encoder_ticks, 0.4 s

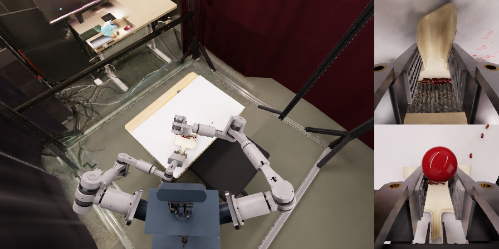R joints -13 103 40 -70 31 106 90, 475 18 211, 48 -12 -87, -24 -97 0, 21. L joints 41 98 -6 -97 -3 92 83, 378 45 26, 63 -16 -76, 25 97 0, 25. Camera -102 -26 1373, 46 3 -89, 3 -100 -1
1904,3222,2499,1249,2398,3259,3069,21,2516,3167,1983,946,2013,3093,2991,25

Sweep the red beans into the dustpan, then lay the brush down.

1914,3231,2489,1237,2424,3276,3097,0,2516,3167,1983,946,2013,3093,2992,0
